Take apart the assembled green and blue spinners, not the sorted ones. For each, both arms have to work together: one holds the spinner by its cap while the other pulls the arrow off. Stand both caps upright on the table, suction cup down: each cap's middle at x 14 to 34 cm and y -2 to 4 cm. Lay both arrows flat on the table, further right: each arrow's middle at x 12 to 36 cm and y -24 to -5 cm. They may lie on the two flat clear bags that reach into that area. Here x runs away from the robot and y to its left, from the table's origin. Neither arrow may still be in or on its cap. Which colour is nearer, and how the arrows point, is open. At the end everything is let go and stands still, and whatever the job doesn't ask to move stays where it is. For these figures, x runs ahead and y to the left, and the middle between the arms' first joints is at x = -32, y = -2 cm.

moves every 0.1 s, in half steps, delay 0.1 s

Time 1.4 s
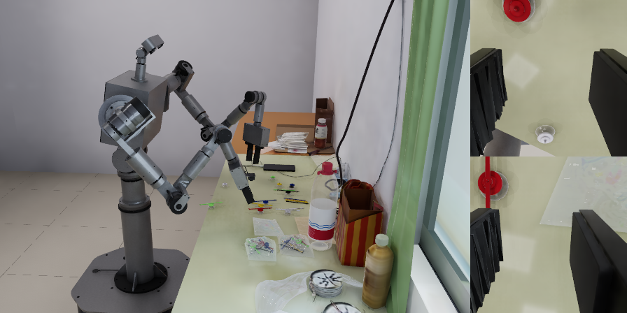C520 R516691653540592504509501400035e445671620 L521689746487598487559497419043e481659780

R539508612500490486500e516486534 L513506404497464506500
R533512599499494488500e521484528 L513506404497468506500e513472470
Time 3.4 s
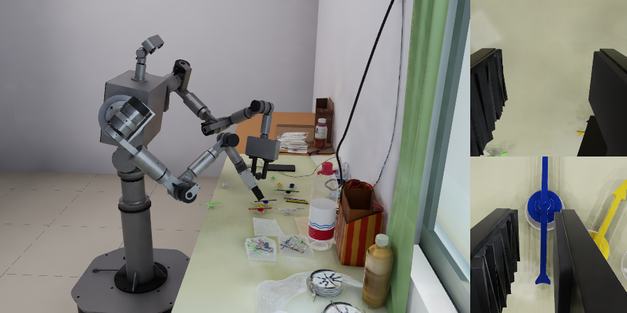C520 R526703681550586509516500401018e446669627 L526692710485596478585501447043e486647767

R500516498e508502485
R500510498500500500488e512498485
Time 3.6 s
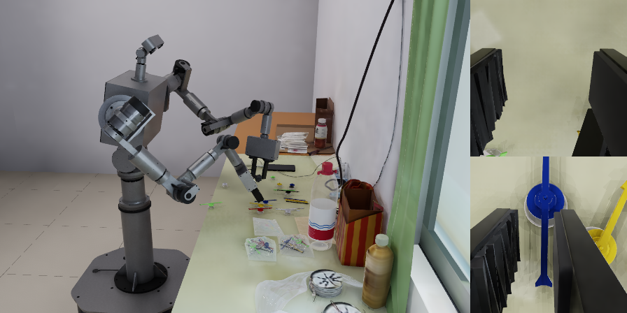C520 R526705681549587509516500401017e446669626 L526692710485596478585501447043e486647767

R502504498498500500488
hold
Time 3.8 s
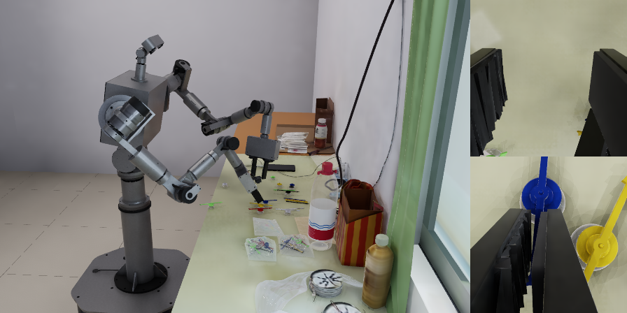C520 R526706681550586508516500401004e447669625 L526692710485596478585501447043e486647767

hold
hold
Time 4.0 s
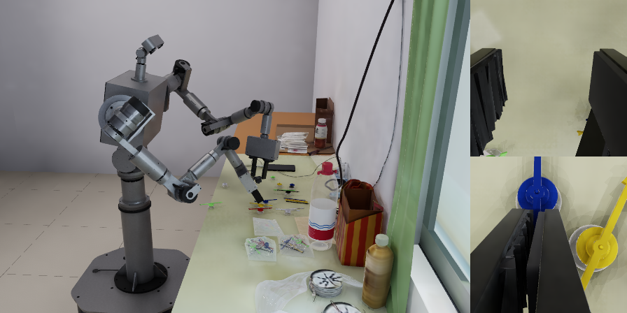C520 R526706681549587508516500401003e447669625 L526692710485596478585501447043e486647767

hold
R500484500
R500470500
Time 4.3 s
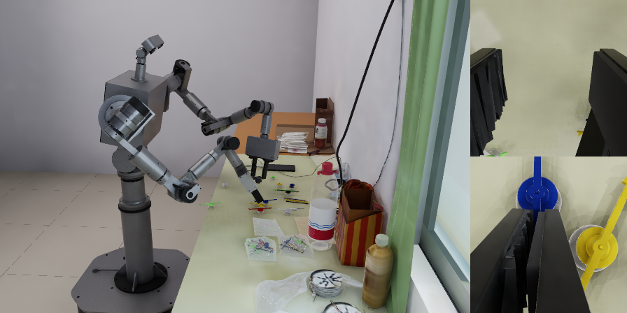C520 R526706681549587507516499401003e447669625 L526692710485596478585501447043e486647767

R498458504502490500500
R497450508502480500500 Le512500521
